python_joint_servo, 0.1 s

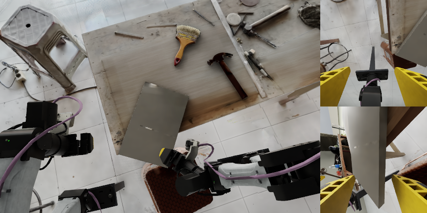R joints 92 92 19 22 41 114, 100 -22 21, 64 50 -58, -30 -54 -79, 76. L joints -8 68 61 -80 0 -2, 185 288 165, 7 0 -100, -9 -100 0, 94. Camera 62 22 817, 28 -6 -96, -21 -98 0
right.servo_j([1.602, 1.600, 0.331, 0.389, 0.715, 1.997])
right.gripper.move(0.076)
left.servo_j([-0.133, 1.185, 1.073, -1.391, -0.008, -0.042])
left.gripper.move(0.094)

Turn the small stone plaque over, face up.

right.servo_j([1.562, 1.758, 0.309, 0.735, 0.720, 1.926])
right.gripper.move(0.069)
left.servo_j([-0.133, 1.185, 1.073, -1.391, -0.008, -0.043])
